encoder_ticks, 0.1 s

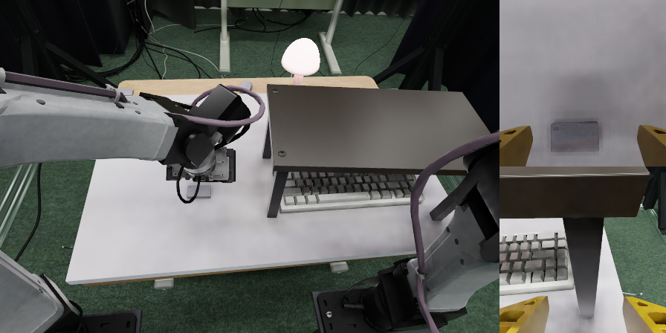R joints -96 78 36 -49 -65 -91, 132 -451 123, 91 -9 -41, -9 -100 0, 50. L joints -46 93 54 -29 -19 -38, 282 37 71, 49 -2 -87, -7 -100 -1, 71. Camera -86 13 558, 60 -12 -79, -11 -99 6
957,2937,2456,1494,1307,1012,50,1521,3106,2663,1714,1828,1614,71

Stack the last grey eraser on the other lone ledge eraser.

957,2937,2456,1494,1307,1012,50,1473,2998,2579,1678,1808,1545,72
